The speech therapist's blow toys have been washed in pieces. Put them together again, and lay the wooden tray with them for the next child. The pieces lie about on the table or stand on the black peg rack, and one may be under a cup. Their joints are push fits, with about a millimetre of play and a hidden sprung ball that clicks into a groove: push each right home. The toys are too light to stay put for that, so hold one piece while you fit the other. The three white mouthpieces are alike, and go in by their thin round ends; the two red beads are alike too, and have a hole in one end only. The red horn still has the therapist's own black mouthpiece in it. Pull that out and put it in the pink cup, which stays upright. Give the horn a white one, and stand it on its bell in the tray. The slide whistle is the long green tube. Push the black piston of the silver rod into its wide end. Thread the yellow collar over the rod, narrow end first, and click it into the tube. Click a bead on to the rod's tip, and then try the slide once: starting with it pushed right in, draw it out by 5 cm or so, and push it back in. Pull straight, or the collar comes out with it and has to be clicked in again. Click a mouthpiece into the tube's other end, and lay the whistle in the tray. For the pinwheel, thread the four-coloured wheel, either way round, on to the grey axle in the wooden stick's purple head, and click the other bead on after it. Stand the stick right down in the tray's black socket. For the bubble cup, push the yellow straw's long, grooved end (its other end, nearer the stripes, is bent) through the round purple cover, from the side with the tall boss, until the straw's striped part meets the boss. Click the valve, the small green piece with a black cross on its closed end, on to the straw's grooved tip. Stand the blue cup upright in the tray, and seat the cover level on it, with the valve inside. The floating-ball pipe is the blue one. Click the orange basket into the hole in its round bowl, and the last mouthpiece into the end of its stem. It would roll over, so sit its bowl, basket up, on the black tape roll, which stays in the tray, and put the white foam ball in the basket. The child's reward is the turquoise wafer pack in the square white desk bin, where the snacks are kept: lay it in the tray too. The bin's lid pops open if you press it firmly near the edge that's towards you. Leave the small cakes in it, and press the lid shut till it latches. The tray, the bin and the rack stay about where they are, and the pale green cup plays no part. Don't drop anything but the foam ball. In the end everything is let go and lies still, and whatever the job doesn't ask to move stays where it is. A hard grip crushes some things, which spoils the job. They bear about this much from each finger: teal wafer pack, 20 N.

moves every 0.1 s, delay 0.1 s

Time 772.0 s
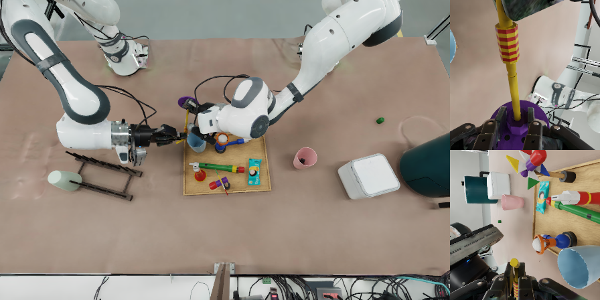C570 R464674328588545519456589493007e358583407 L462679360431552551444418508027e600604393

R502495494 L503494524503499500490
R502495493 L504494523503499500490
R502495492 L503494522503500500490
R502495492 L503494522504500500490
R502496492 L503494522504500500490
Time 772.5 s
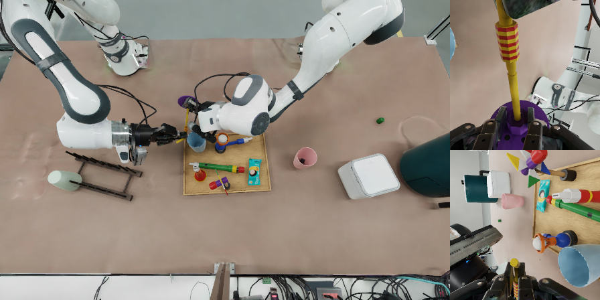C570 R464674329587545519456589493007e358582407 L462678361431553550443418508027e601603394

R502497492 L503495522504500500490
R502497492 L503495522504500500490
R501497493 L503495522504500500490
R501498493 L503495523504500500490
R501499494 L503496523504500500490
R500500495 L503496524504500500490
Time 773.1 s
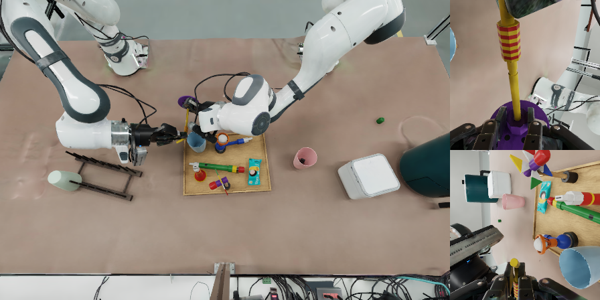C570 R465673328587545519456589491007e359582408 L462678360431553549443418508027e601603394

R500500495 L503497524504501500490
R500500495 L503497524504501500490
R500500495 L503497524504501500490
R500501495 L503497524504501500490
R500501495 L503497524504501500490
R500501496 L503497524503501500490
R500501497 L502498520
R500503498 L503499512
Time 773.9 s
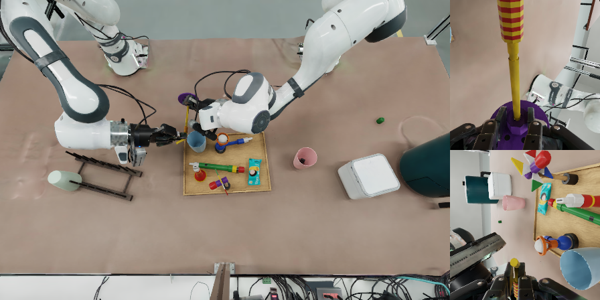C570 R465672327587545518456589492007e359582408 L462677364431551551443418505027e601602394

R500504500 L503499504
R500505500 L502500501
R499506501
R499506501
R499506500
R499506500
R499506500
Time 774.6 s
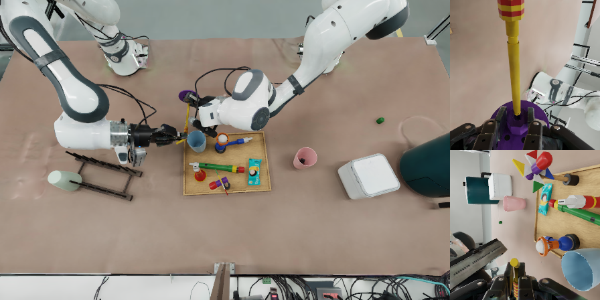C570 R465672327587545518456589492007e359582407 L463677366431551552443418505027e602600395

R499506500
R499506500
R499506501
R499505501
R500504501
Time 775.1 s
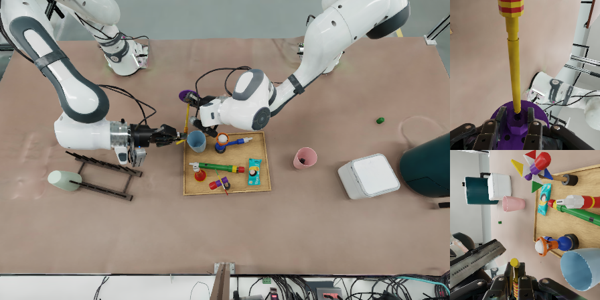C570 R465672327587545518455589492007e359582407 L463677366431551551443418505027e602600395

R500504501
R500504501
R500504501 L498501500498502500490
R500504501 L497502500497505500490
R500503501 L497502499497504500490
R500503501 L497502498498504499490
L497502496498503499490
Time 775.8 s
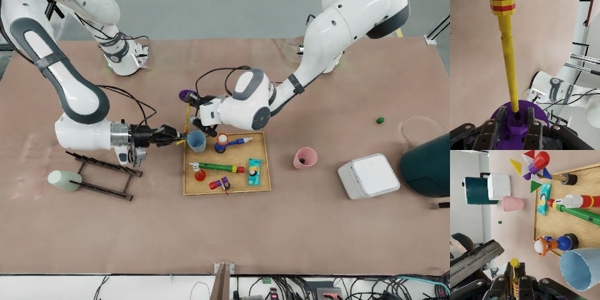C570 R465673327587545518456589493007e359583407 L463677367431551551444417508027e602600396

L497502495499503498490
L497502495499503498490
L497503496499503498490
L497504496499503498490
L497505496499503498490
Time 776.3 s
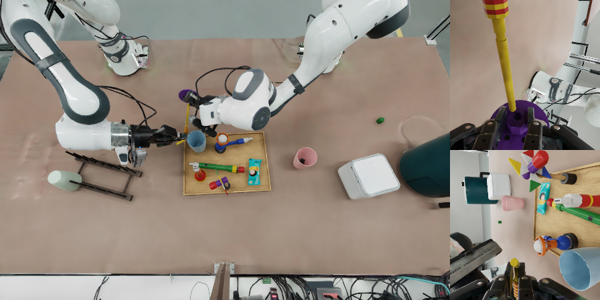C570 R465673327587545519456589493007e359583407 L463676366431551552445417508027e602600396

L497505496499503498490
L497505496499503498490
L497505496499503498490
L497505496499503498490
L497505495
L496504495
L495503496
L496503497
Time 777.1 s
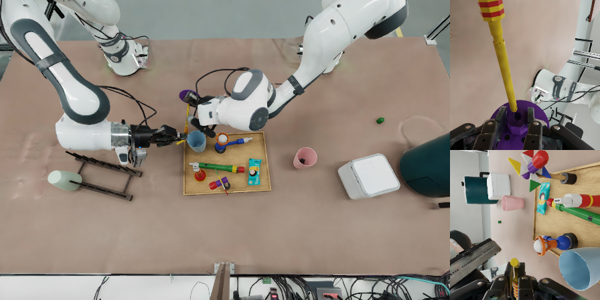C570 R465673327587545519455589493007e359583407 L463677366433553553444418511027e601600396

L497503497
L497503497
L497502497
L497502497
L497502497
L497501498
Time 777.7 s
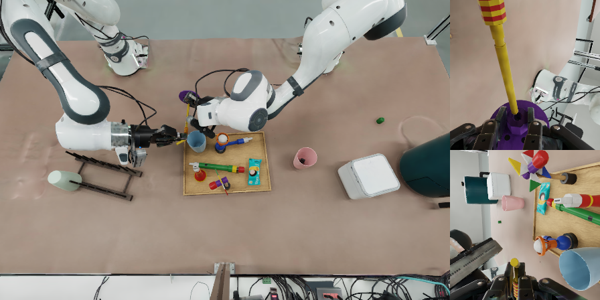C570 R465673327587545519455589493007e359583407 L463677366433553553444418511027e600601395

L498500499
hold
hold
hold
hold
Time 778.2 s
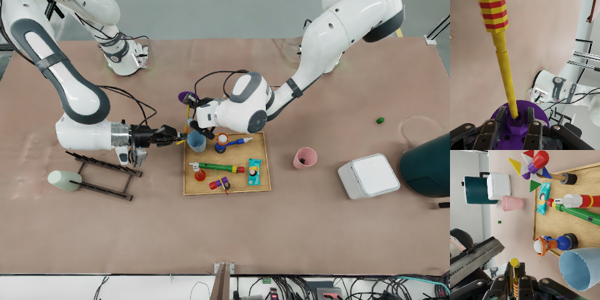C570 R465673327587545518455589492007e359583407 L462678365433552553444418510027e600602395

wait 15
L501501500
L501502500
L501502499
L501503499
L501503499
L501503499
L501503500
L500503500
L500503500
L500503500
L500502500
L500502500
hold
hold
hold
hold
hold
hold
hold
hold
L500500498
L500500496
L500500493
L499499491
L499499492
L498499491
L498499490
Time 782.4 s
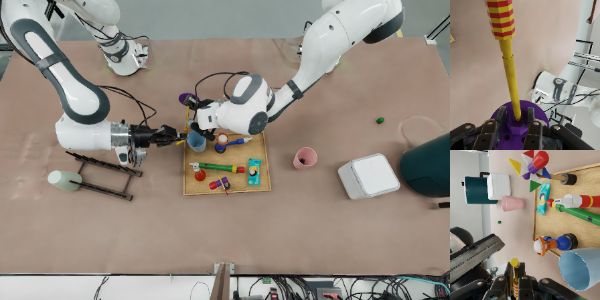C570 R464673327587545518456589492007e359583407 L463678364433553552444418510027e600603394

L498499490
L499499488
L498500488
L498500489
L498500490
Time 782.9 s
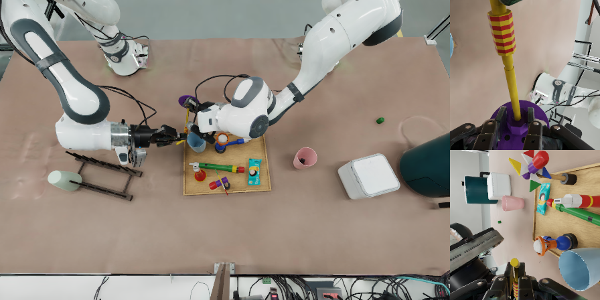C570 R464673327587545518456589492007e359583407 L463678360433552553444418510027e600605393

L498500488
L498500489
L497500489
L497500489
L497500489
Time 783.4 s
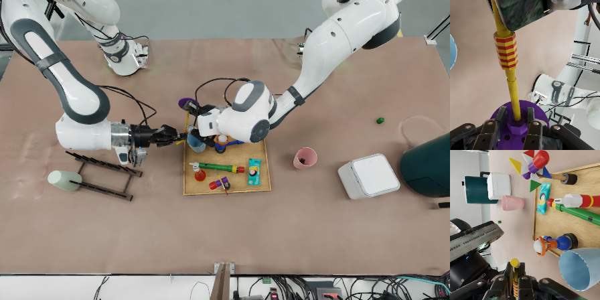C570 R465673327587545518456589492007e359583407 L463677357432552553445417510027e600606392

L497500489
L497500489
L497501490
L497501490
L496501489
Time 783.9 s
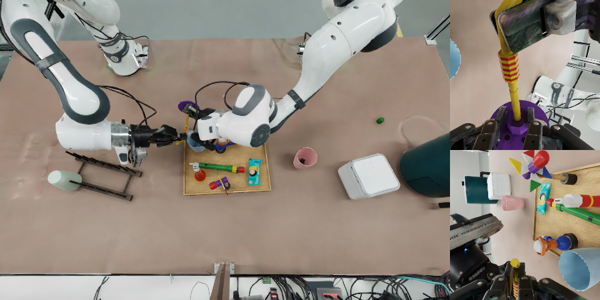C570 R465673327587545518456589492007e359583407 L463677354432552553445417510027e599608391

L496501490
L496501489
L496501489
L497501490
L496501490
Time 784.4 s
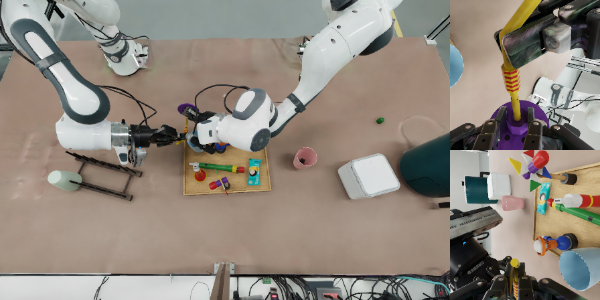C570 R465673327587545518456589492007e359583407 L463677351432552553445417510027e598611390

L496501490
L496501490
L496501490
L496501489
L496501490
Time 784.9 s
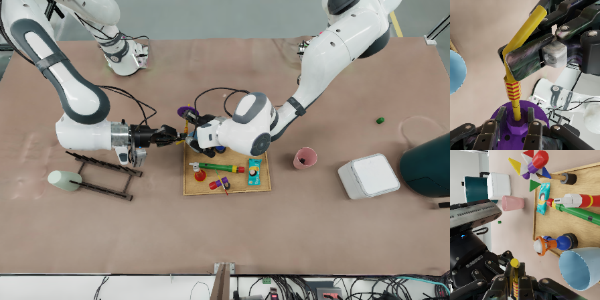C570 R464673327587545518456589493007e359583407 L463677348432551553445417510027e597613390

L496501490
L496501490
L496501491
L496501490
L496501489
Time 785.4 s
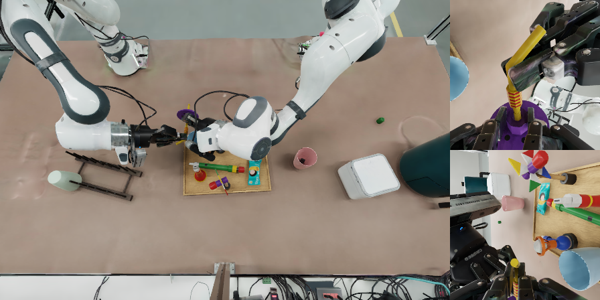C570 R464673327587545518455589493007e359583407 L463676345432551553445417509027e595616389

L496501490
L496501490
L496502490
L496502491
L496502490
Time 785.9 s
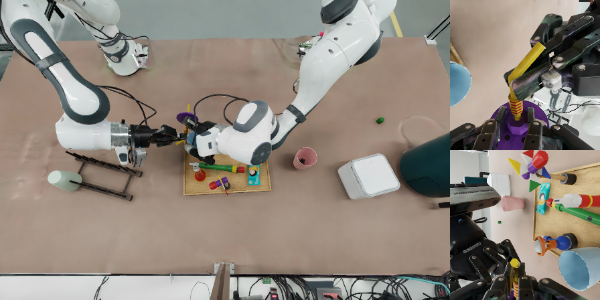C570 R464673327587545518455589493007e359583407 L463676341432551553445417509027e594619388

L496502490
L496502490
L496502490
L497502488
R502500502 L497502488
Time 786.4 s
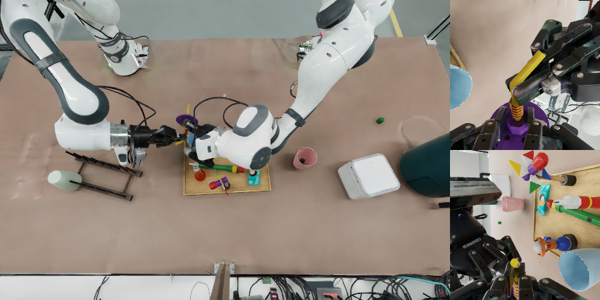C570 R464673326587545518455589492007e359583407 L463676339433551554445417509027e592623388

R502501503 L497502485
R502501504 L497502483498499498490
R502501505 L497502483497498498490
R502501506 L500500500500500500490
R503501507 L500500500
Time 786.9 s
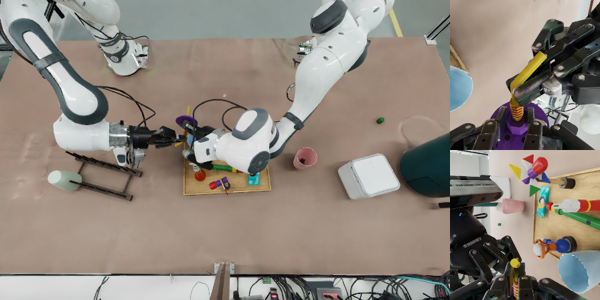C570 R464673325587545517455589492007e359583407 L462676338434551555444417509027e589627388

R503501508
R503501508
R503500507
R503500507 L500499497
R503500507 L500499494
R503500507 L500498491
R503500507 L499498488
R502501506 L499498487
R501501506 L497499483
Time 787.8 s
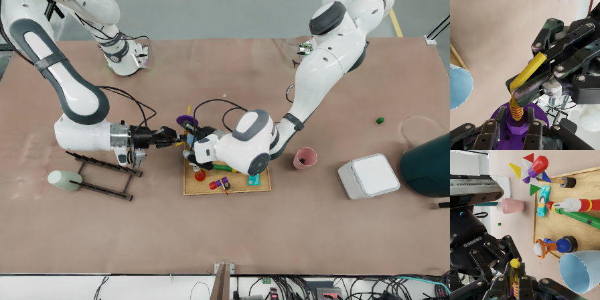C570 R464673325587545517455589493007e359583407 L463675338435550557445417509027e588629388

R500502507 L497499481e473543510
R500502507 L497500481498498499490
R500502509 L496499482497497500490e478535509
R500501510 L495498484496497501490
R501501511 L495497485497496502490
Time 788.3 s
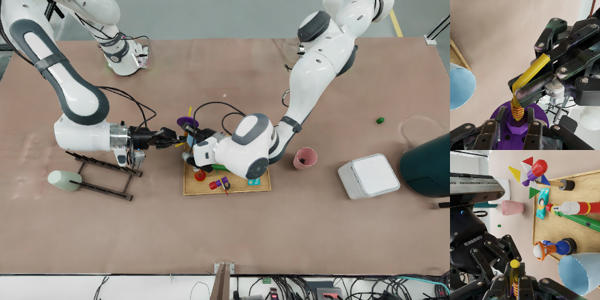C570 R464673324588546516455589493007e359583406 L463676337436550559444418509027e583636390

R502500512501497499494 L496497486497496501490
R503500512501497499494 L497497487497497500490
R503500513501497499494 L497497487497497500490e495510502
R503500513501497499494 L497497487497497500490
R503500513501497499494 L497497487497497501490
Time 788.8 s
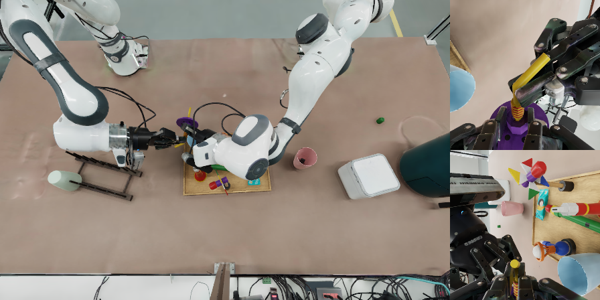C570 R464673324588546516455589493007e359583406 L463676336436550558444418509027e582639390

R502501510 L497498490499497501490e497507502
R500501508 L496499491498497501490e497505502
R501501508 L497499491498497501490
R501501508 L497499491498497501490
R501501508 L497499491498497500490
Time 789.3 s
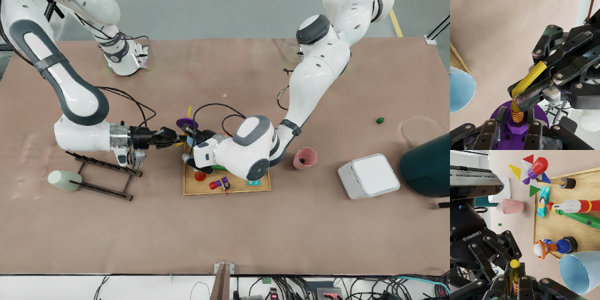C570 R464673325588545517455589493007e359583406 L463675336435550558444417509027e582640390

R501501508 L497499491498497500490e497502502
R501501508 L497499491498497500490
R501501508 L497499495498498500490
R501501509 L498498499
R501500509 L498498503e518464494
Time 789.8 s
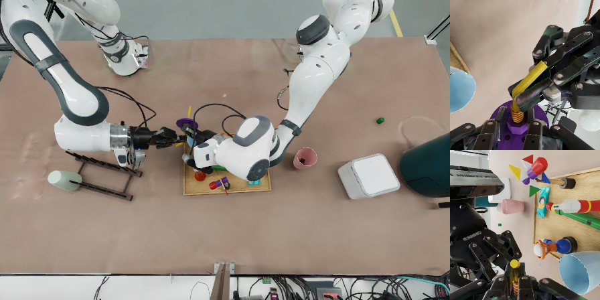C570 R464673325588545517455589493007e359583406 L463676335435549558444417508027e582640390

R501500509 L499497507
R502499509 L501496511499499499490
R503499509 L502495514
R502499508 L502495513499501500514
R501499506 L501496511499501500510
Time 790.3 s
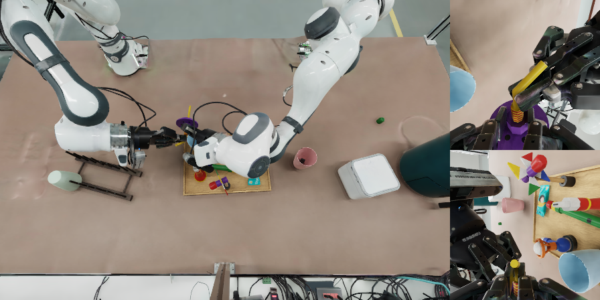C570 R464673326588545518456589494007e359583406 L463676336435550557443418507027e587632389

R500499504 L500496509499501501510
R498500502 L499495509
R496501499 L499493509
R495501499 L499491509
R495501498 L499490509
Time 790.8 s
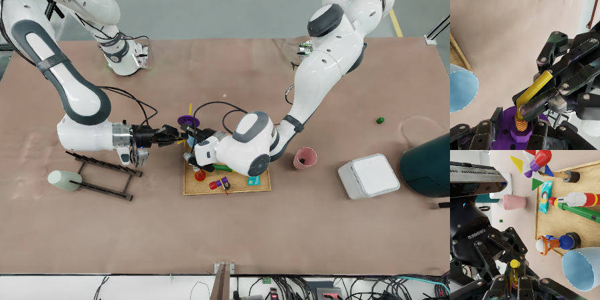C570 R466673327588544520456590493007e359583406 L463677337435551556442419508036e588630388

R495501498 L500490509
R495501498 L500490509
R495501498 L500490509
R495501498 L499490509
R495501498 L503487506
R495501498 L507486502
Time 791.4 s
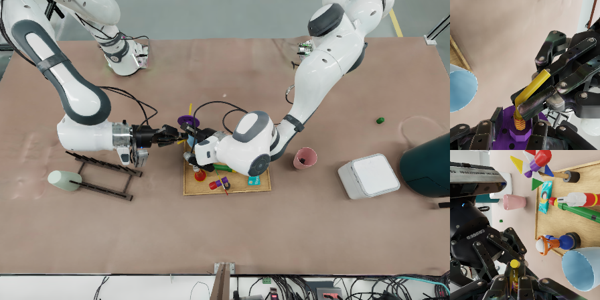C570 R466673327588544520456590493007e359583406 L463677337435551556443418508036e588629388

R496501499 L512484498
R497501500 L515482496
L518480495
L519479493502502501500
R486500504499503501494 L513482497
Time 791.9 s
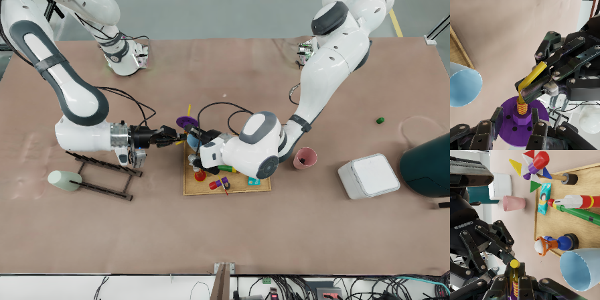C570 R464673326588544519456590493007e358583407 L468673333434552555443418508036e591628387

R471500506499506501494 L506486501
R457499507499508501494 L499490505
R449498509500510501494 L496492508
R448497511500510502494 L495492509
R450495513500509501494 L495492508
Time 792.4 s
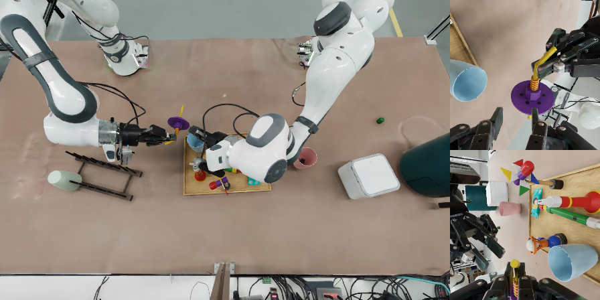C570 R451675327589545510455589496007e356578414 L472671330434551555443418508036e592627387

R452494514500509501494 L495492508
R453493514500509501494 L495492508
R453493513500509500494 L495492508
R453493512500509500494 L495492508
R452492511500509500494 L495493507
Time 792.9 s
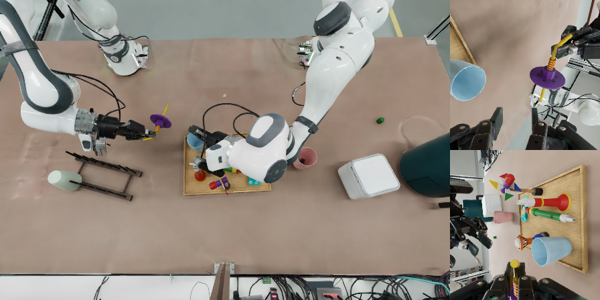C570 R434675330588547501453588501007e357572424 L472670331434551556443418507036e592627387

R452492510500509499494 L496496504
R453491510499509499494 L498498502
R453490509499509499494
R454490509499509498494
R454489509499509498494
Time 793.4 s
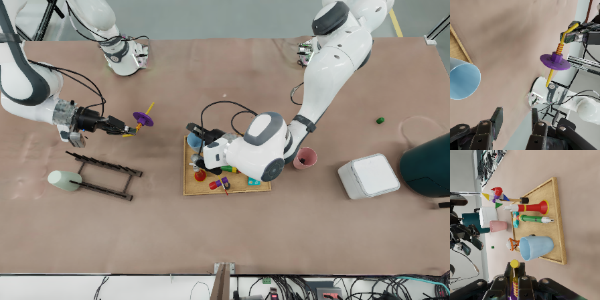C570 R413676333587548490453588507007e360568433 L470669333434550557444418508036e591627387

R454489508499509498494
R455488508499509498494
R455488507499510498494
R456488507498510497494
R456488507498509497494
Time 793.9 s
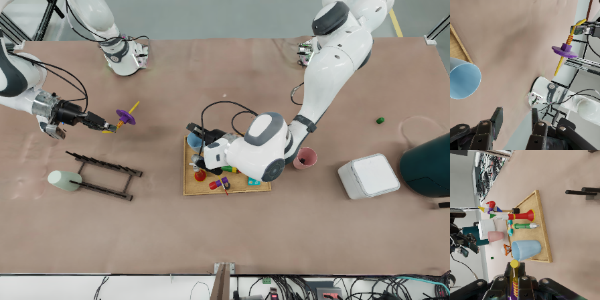C570 R397676336586548481453588513007e362567438 L471669332435550557444418508036e591627387

R457488507498509497494
R461488506498508497494
R467488505498507497494
R479488504498504498494
R484488504499503498494
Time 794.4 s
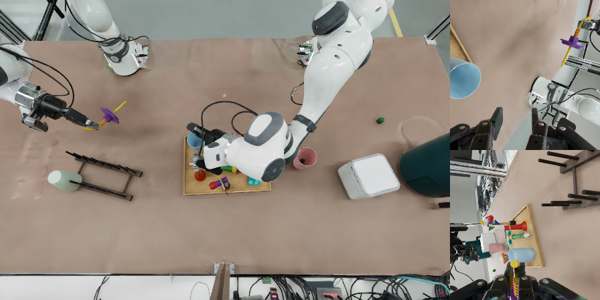C570 R380676338583547471456588517007e362566441 L471669333435550557444418508036e591627387

R487489503
R488489503499502498494
R488490504
R491490504
R492490504499500499494
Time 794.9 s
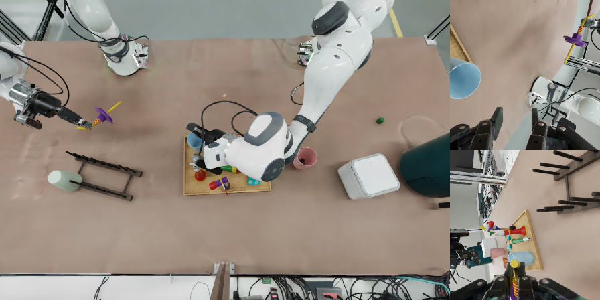C570 R375676339582546467458589519007e361566442 L471669333435550557444418508036e591627387

R492490504499500499494
R492491505
R491491505499500499494
R493491505
R496491505
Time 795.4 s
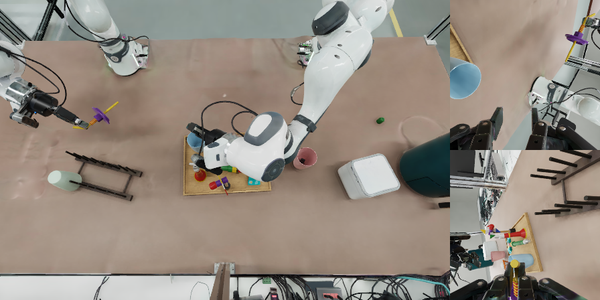C570 R372675339582546465458589519007e361566442 L471669333435550557444418508036e591627387

R499491505
R500491504
R500491504
R500491504
R500491504
R500491504
R500492503
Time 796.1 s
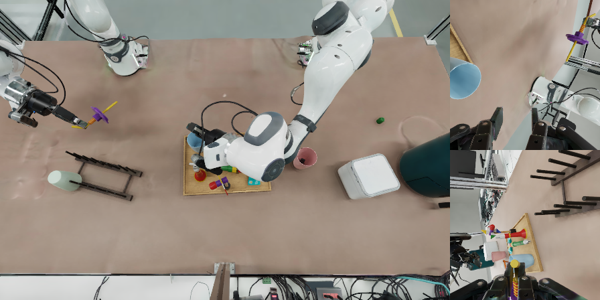C570 R371675339582545465459589519007e361566443 L471669333435550557444418508036e591627387

R500495502
R501497500
hold
R502501499
R502502499
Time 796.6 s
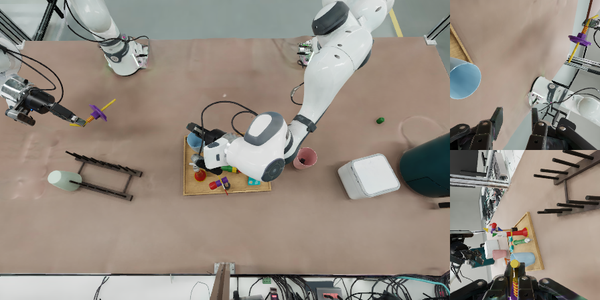C570 R371673340582545466459589518007e362566444 L471669333435550557444418508036e591627387

R502502499
R502502499
R502502499
R501502499
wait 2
R499502499
hold
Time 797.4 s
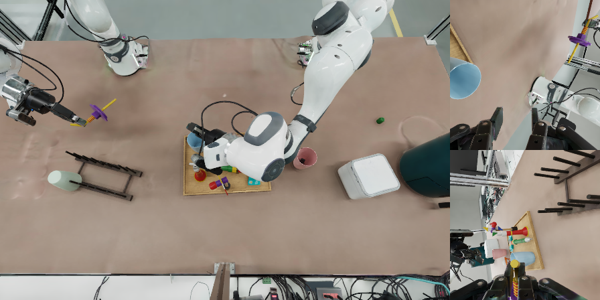C570 R371673340583545466458589517007e362566444 L471669333435550557444418508036e591627387

hold
hold
hold
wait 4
R500499498
R500498498
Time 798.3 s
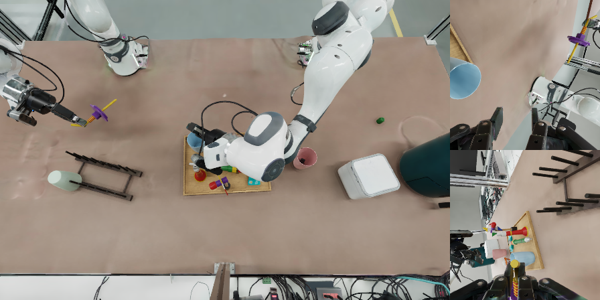C570 R371673340583545466459589518007e362566443 L471669333435550557444418508036e591627387

R500498498
R500498498
R499498499
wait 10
L500500502499501499500e499498501
L501500507496503496500e499490504
L503501515492505492500e499477508
L508501524486508487500e500460514
L518502531481510482500e503442521
L532502531476511477500e508427530
